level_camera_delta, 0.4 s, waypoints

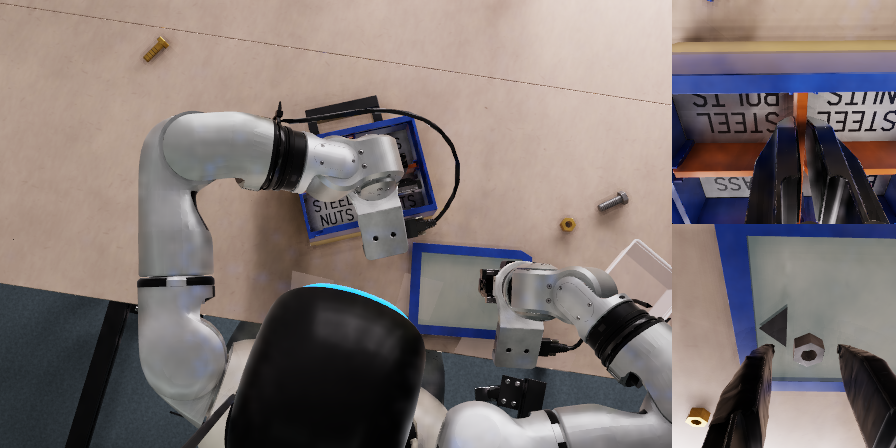R 212 899 86, 1 99 12, -100 0 6, 37. L 37 859 192, 0 100 -1, -98 -1 -22, 5. Camera 920, 0 98 18, 100 0 0

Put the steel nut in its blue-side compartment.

R500500500500500500463 L500505500501500500495
